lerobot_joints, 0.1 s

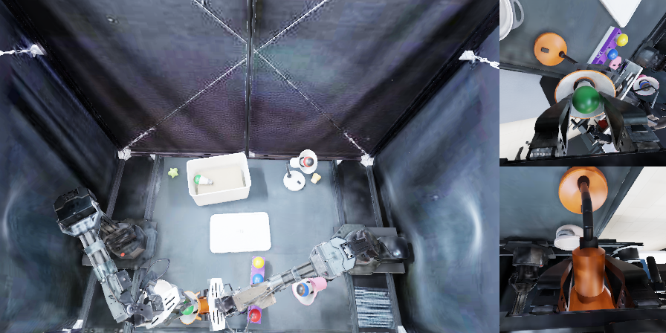R joints 23 36 -28 -15 44 -156, -225 151 146, -8 63 -77, -99 -13 0, 35. L joints -56 -11 23 34 66 168, -231 177 218, 9 -56 -82, 53 -67 51, 39. Camera -219 6 1230, 44 -1 -90, 2 -100 3
{"right_j1.pos": 23.2, "right_j2.pos": 35.7, "right_j3.pos": -27.8, "right_j4.pos": -15.3, "right_j5.pos": 43.7, "right_j6.pos": -156.3, "right_grip.pos": 56, "left_j1.pos": -56.4, "left_j2.pos": -10.5, "left_j3.pos": 23.1, "left_j4.pos": 34.3, "left_j5.pos": 65.7, "left_j6.pos": 168.1, "left_grip.pos": 63}

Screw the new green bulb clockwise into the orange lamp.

{"right_j1.pos": 22.9, "right_j2.pos": 35.8, "right_j3.pos": -27.8, "right_j4.pos": -15.1, "right_j5.pos": 43.4, "right_j6.pos": -156.5, "right_grip.pos": 0, "left_j1.pos": -56.3, "left_j2.pos": -11.0, "left_j3.pos": 23.0, "left_j4.pos": 33.9, "left_j5.pos": 65.8, "left_j6.pos": 176.2, "left_grip.pos": 83}
